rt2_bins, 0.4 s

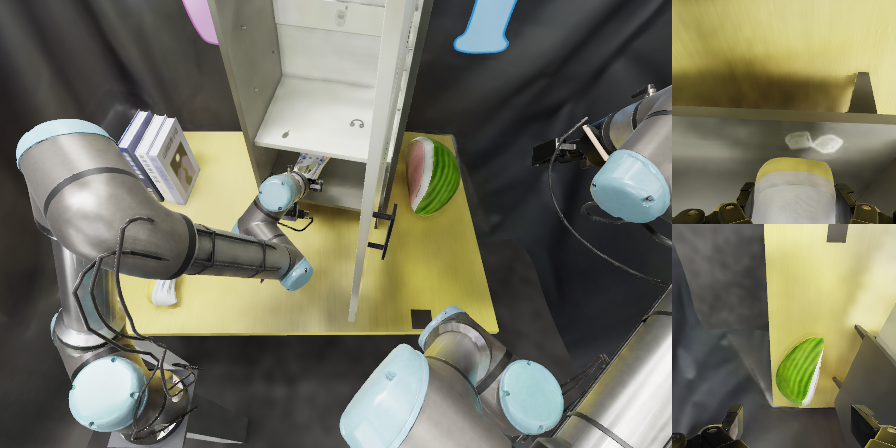R 377 -443 531, 47 3 -88, 0 100 3, 88. L 594 71 200, 70 -10 -71, 14 99 1, 65. Camera -97 -23 1053, 54 0 -84, 1 -100 1

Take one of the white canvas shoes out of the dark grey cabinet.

0 128 128 128 128 128 128 0 37 105 130 129 136 127 182
